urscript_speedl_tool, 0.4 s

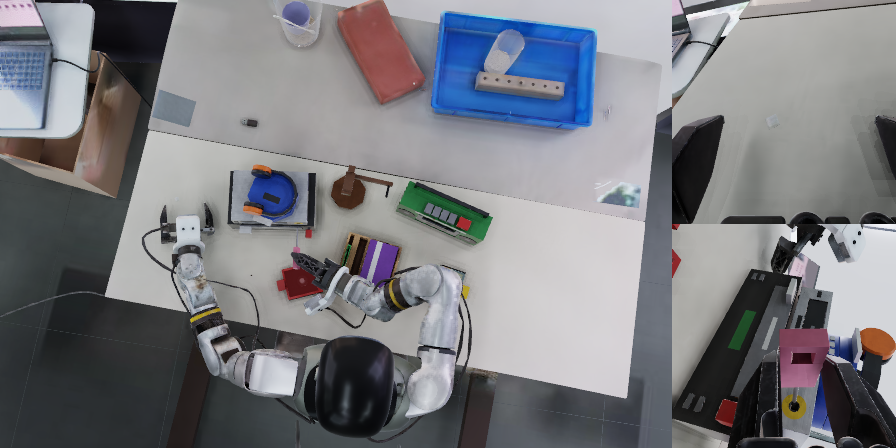R -80 1237 138, -83 22 51, -26 -97 1, 20. L -337 1302 253, -20 36 91, 96 25 11, 81. Camera 1333, 0 99 16, 100 0 0

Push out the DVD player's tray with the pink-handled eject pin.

speedl(in_tool([-0.006, -0.001, 0.003, 0.00, 0.00, 0.00]), a=5) # right
rq_move(229) # right
speedl(in_tool([0.000, 0.000, 0.000, 0.00, 0.00, 0.00]), a=5) # left
rq_move(0) # left
